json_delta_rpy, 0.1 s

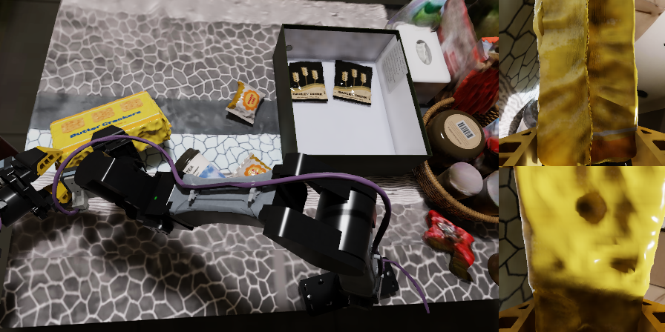R 358 87 91, 82 26 -50, 48 15 87, 54. L 336 175 92, 58 -79 -20, 50 15 85, 53. Camera 37 -17 730, 33 -21 -92, -25 -96 13

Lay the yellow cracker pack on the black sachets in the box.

{"right": {"position": {"x": 0.0, "y": -1.0, "z": 10.6}, "grip": 0.46}, "left": {"position": {"x": 0.1, "y": -1.7, "z": 10.5}, "grip": 0.45}}
